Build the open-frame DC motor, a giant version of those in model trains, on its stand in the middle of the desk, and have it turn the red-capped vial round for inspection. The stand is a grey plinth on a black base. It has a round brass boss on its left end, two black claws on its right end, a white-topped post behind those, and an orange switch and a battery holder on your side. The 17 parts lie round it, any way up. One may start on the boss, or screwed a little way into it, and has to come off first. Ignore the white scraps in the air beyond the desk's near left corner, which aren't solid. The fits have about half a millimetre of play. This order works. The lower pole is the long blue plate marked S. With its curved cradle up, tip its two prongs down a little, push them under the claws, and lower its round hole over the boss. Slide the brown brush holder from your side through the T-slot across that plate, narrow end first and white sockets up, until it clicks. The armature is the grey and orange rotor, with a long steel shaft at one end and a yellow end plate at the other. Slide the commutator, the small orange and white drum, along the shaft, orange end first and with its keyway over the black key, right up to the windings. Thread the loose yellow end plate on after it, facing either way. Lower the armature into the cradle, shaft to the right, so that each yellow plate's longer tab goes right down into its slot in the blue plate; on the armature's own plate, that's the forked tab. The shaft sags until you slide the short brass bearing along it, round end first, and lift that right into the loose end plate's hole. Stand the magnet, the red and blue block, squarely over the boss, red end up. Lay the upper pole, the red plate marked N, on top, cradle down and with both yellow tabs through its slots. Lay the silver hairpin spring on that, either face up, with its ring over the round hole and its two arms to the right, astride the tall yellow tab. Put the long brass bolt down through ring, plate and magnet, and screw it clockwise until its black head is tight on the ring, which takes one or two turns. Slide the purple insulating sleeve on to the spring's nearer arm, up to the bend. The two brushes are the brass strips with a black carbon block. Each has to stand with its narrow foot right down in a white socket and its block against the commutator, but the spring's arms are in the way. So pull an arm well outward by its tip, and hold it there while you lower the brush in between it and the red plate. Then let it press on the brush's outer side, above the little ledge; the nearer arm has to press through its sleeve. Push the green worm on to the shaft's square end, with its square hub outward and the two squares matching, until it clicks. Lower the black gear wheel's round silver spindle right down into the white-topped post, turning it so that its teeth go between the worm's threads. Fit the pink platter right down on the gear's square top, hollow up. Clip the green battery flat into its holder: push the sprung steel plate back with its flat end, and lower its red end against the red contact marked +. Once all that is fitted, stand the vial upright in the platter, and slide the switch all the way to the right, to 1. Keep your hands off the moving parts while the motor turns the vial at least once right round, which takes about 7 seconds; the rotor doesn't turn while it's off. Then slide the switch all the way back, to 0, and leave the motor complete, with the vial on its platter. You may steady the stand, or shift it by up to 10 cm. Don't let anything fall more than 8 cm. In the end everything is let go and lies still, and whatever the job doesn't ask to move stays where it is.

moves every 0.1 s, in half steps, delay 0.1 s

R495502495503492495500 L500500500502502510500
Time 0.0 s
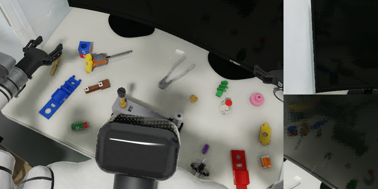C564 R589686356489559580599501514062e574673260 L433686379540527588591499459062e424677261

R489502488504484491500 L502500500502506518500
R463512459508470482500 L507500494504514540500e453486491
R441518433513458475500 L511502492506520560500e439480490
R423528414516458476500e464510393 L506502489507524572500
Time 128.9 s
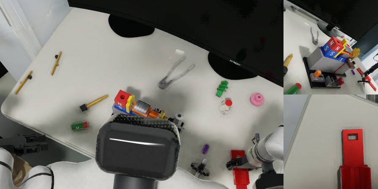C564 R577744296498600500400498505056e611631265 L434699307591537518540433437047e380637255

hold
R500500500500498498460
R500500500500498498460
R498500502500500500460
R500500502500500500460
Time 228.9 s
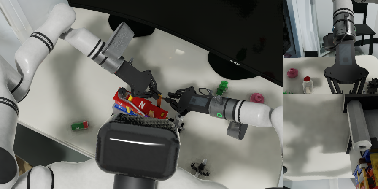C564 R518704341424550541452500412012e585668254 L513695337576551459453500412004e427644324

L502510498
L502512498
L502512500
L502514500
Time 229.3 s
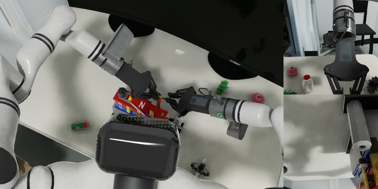C564 R518704341424550541452500412012e585668254 L513697337576550459453500412004e428645324

L502516500
L502512500
L502506498
hold
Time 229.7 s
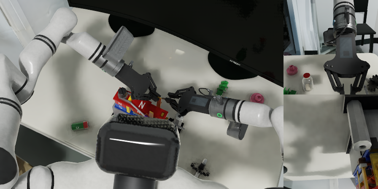C564 R518704341424550541452500412012e585668254 L513699337576550459453500412004e429645323

hold
hold
hold
R498500492
R499500484
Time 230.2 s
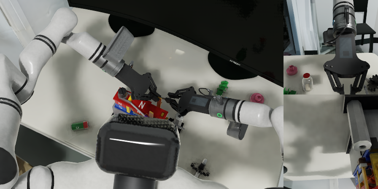C564 R518704341424550541452500412012e585668253 L513699337576550459453500412004e429645323

R498502480
R498504482
R497504484
R497504486
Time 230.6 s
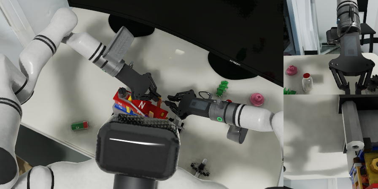C564 R518703338424549541452500412012e585668251 L513699337576550459453500412004e429645323

R497504486
R497504486
R496502489
R496502493
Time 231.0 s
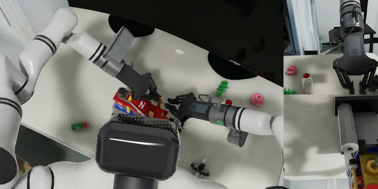C564 R518704336424550542452500412012e585669249 L513699337576550459453500412004e429645323

R497502496
R497502496
R495502497
R495502497
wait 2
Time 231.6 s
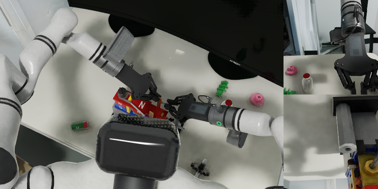C564 R517704335424550541452500412012e585669249 L513699337576550459453500412004e429645323

hold
L500502500500500502514
L500502500500500502509
L498500502500500500506
L500494502
L502494502
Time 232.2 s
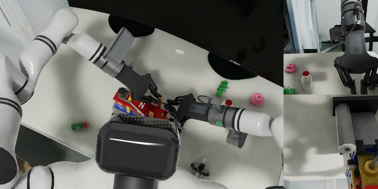C564 R517704335424550541452500412012e585669248 L513700337576551459453499412013e429645323

L502494502
hold
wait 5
R511492494 L489494506
R522484487 L478486511
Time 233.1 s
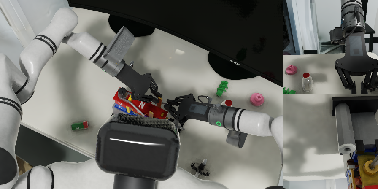C564 R518703335424550541453500412012e586668248 L512699337576550459453499412013e427645324

R545484493510494490500 L447478511496496503500
R563486499520486479500 L422472508493494504500
R557494509535474464500 L405488485481482506500
R542502516549462451500 L404502459467472509500
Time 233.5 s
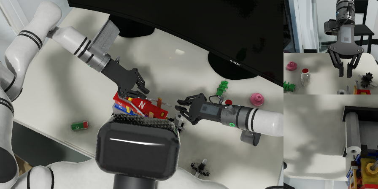C564 R527701334427554541464519409012e590665248 L500693337577549459458492410013e418644320

R533504520553456448500 L399516445461468510500
R533506522548454447500 L405516446463468510500
R533508522546452447500 L409518443461468508500
R534506524546450447500e516482538 L411518443457468509500
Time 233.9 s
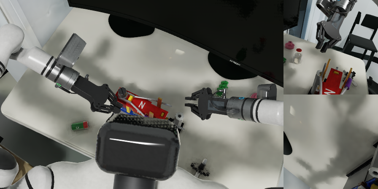C564 R534703338436566540510558419012e595660254 L481696325583543464480464409013e400648306

R534506524542448448500 L419516445455470509500
R530504524541444451500 L428514448455470507500e463510430
R532506524539442451500 L452510465466478505500e480510453
R532508524538442449500 L473508479476486503500
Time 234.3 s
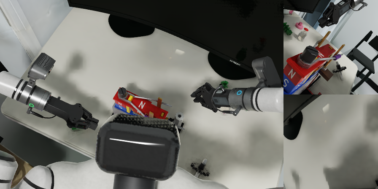C564 R540704342446576537560565454012e599655262 L467699316587538469499437422013e391649294

R532506526535440450506 L492500493488494500500
R530504526533438452506 L497502496
R532504528531438453506
R532506526527436454500
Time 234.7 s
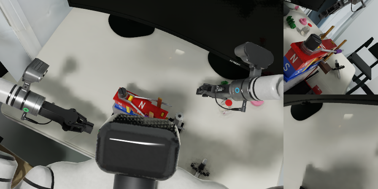C564 R545707346458584534590543504018e601649271 L465699315588537469502434425013e390649292

R530504526525434454500
R530504526523432454500e493476544
R530504528521430455505e489476545
R526506527517430456505
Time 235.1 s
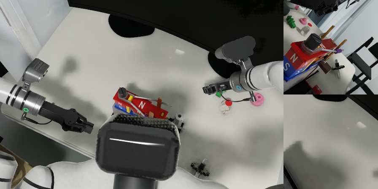C564 R552709351471591531583508555020e601642280 L466699315588536469501433425013e390649292

R526504527514430458506
R530504526512428459500
R528504527510428459505
R528504527508428460500
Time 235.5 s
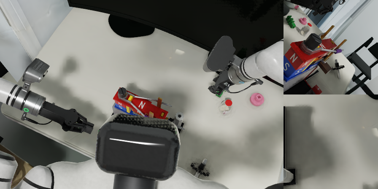C564 R557711355484595526540482590027e598637288 L466699315588536469501433425013e390649292

R526504529504426462500
R528506527501426463500
R524506526497424464500
R519508525495424464500
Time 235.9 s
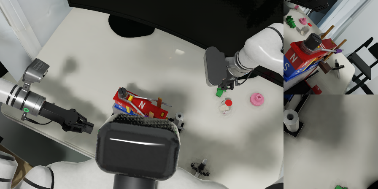C564 R564713359498598521480479596028e592632296 L466699315588536469501433425013e390649292

R518508527493424467500e459494537
R522510526489424468500e456498534
R521516522488432472500
R519518523489438476500
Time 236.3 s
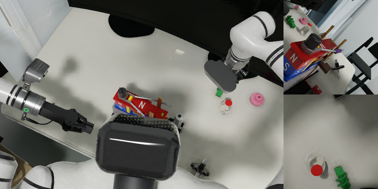C564 R569716364511598516429497570028e585630303 L466699315588536469501433425013e390649292

R515522521493464487500
R508524519499490496500
R502516510
R499504504
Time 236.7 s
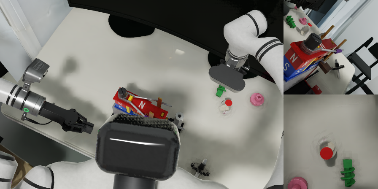C564 R572721367515598515419504559028e580631306 L466699315588536469501433425013e390649292

hold
hold
R499498504
R499498504
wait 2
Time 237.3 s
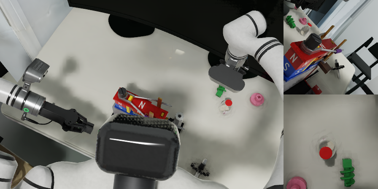C564 R572721367515598515419503558028e580632306 L466699315588536469501433425013e390649292

hold
R494522489
R487540478
R486544472
R493524485
R496520489
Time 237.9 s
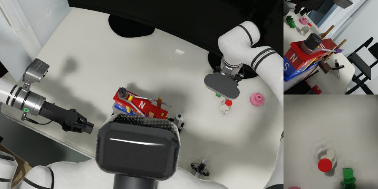C564 R569727364515598515419503558028e580635304 L466699315588536469501433425013e390649292

R496522489
R495524487
R496518489
R496514491
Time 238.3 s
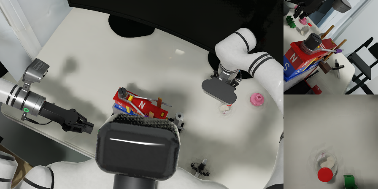C564 R568731362515598515419503558028e580637303 L466699315588536469501433425013e390649292

R496514493
R498512492
R498512492
R498512492
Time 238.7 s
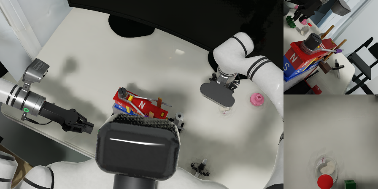C564 R568733361515598515419503558028e580638303 L466699315588536469501433425013e390649292

R497510495
R499504496
hold
hold
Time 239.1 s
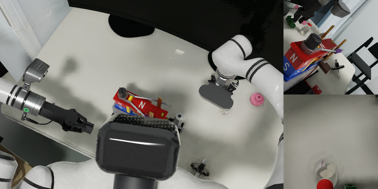C564 R567734360515598515419503558028e580639303 L466699315588536469501433425013e390649292

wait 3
R504514501
R505524503
R500528502
R498520502
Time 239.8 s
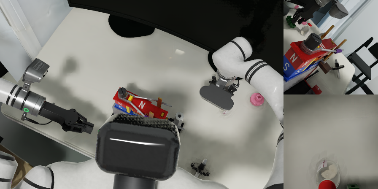C564 R568737361515598515419503559028e579640303 L466699315588536469501433425013e390649292

R498516502
R498514502
R496514501
R496514501
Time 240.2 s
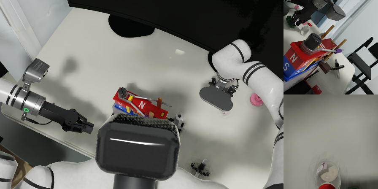C564 R569740361515598515419503559028e578642303 L466699315588536469501433425013e390649292

R498514502
R498512502
R496506501
R494502501
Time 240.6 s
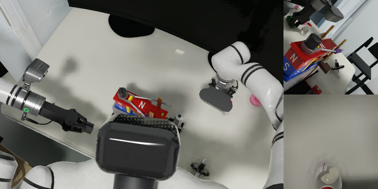C564 R569742361515598515419503559028e577643303 L466699315588536469501433425013e390649292

R496500501
R496500501
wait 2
R498500500500500502471
R498500500500500502471
R500500500498500500482
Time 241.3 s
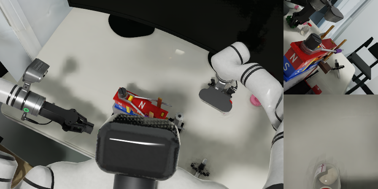C564 R569742361515598515419503558019e576643303 L466699315588536469501433425013e390649292

R500500500498500500482
R498500498500500500482
hold
R504502499
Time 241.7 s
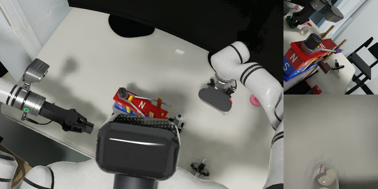C564 R568742361514598515419503558019e576643303 L466699315588536469501433425013e390649292

R504500501
R502500500
hold
hold
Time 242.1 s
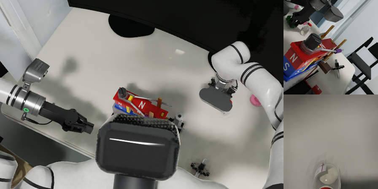C564 R569742361515598515419503558019e576643303 L466699315588536469501433425013e390649292

hold
hold
R500484500
R500468500
R497440486498490500490
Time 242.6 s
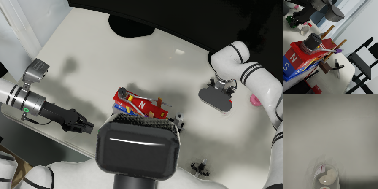C564 R568740361515598515419503558019e579640302 L466699315588536469501433425013e390649292

R490418469496480499490
R488414441489452496490
R482420422485424495490
R480434412483416497490
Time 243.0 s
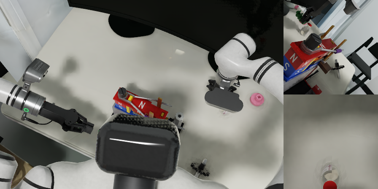C564 R562723349511599512403507524019e587633300 L466699315588536469501433425013e390649292

R479446410483416497490
R477456411485416499490e536478474
R473464412488414500490e530486475
R471476410488416502490
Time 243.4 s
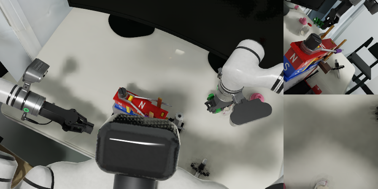C564 R556714330505600506409507459019e595627296 L466699315588536469501433425013e390649292

R468482413489416504490
R466496423491420504490
R463506432493426504490
R465514460495458503490
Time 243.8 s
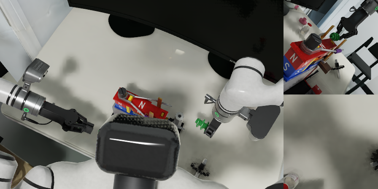C564 R549713314501600501449501414019e597626294 L466699315588536469501433425013e390649292

R466520483498488502490
R479512498e489522504
R490502500
hold
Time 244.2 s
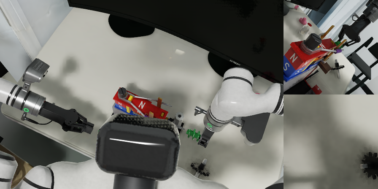C564 R544715312500600500453500412019e595629295 L466699315588536469501433425013e390649292

hold
hold
R495500505
R489502506
R485500507
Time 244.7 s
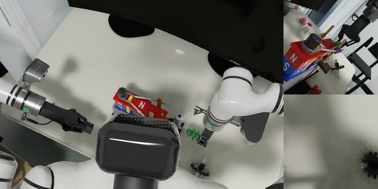C564 R543715313499600500453500412019e594629296 L466699315588536469501433425013e390649292

R487500507
R489500506
R489500506
R487500507
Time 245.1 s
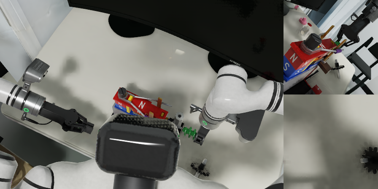C564 R541715314499600500453500412019e592630298 L466699315588536469501433425013e390649292

R489500504
R492498502
R498498500
hold
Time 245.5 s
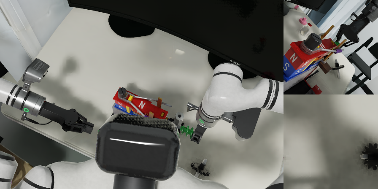C564 R540715315500600500453500412019e590630299 L466699315588536469501433425013e390649292

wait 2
R485500507
R470500514
R476500511
R481500508
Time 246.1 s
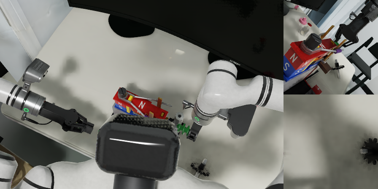C564 R536715316499600500453500412019e587630301 L466699315588536469501433425013e390649292

R480500510500502500490
R478500511
R485500507
R489500504
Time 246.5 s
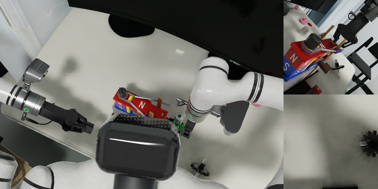C564 R533715318499600500452500412019e584631303 L466699315588536469501433425013e390649292

R489500504
R489500504
R489500504
R489500506
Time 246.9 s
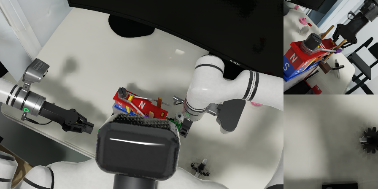C564 R531715319500600500452500412019e582631305 L466699315588536469501433425013e390649292

R489500506
R493500504
R496500501
hold
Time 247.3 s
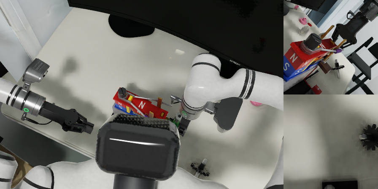C564 R530715320500600500452500412019e581631305 L466699315588536469501433425013e390649292

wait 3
R498500500500500502514
R498500500500500502507
R498500500500500500505
hold
hold
